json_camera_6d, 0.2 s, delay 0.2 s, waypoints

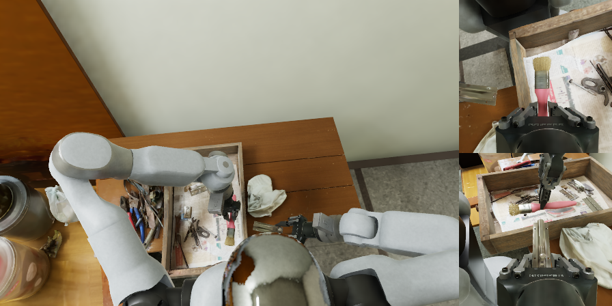R 158 264 1043, -65 19 74, 23 -87 43, 32. L 7 238 1081, 16 63 76, -98 -2 22, 18. Camera 1182, 0 -44 -90
{"right": {"position": [0.158, 0.264, 1.043], "rotation": [-0.726, -0.450, -0.520, 0.230, -0.872, 0.433], "gripper": 0.032}, "left": {"position": [0.007, 0.238, 1.081], "rotation": [-0.151, 0.774, -0.615, -0.975, -0.016, 0.220], "gripper": 0.018}}

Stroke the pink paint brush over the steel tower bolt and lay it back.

{"right": {"position": [0.159, 0.264, 1.044], "rotation": [-0.725, -0.449, -0.522, 0.230, -0.872, 0.432], "gripper": 0.000}, "left": {"position": [0.004, 0.266, 1.120], "rotation": [-0.263, 0.718, -0.644, -0.949, -0.072, 0.306], "gripper": 0.000}}
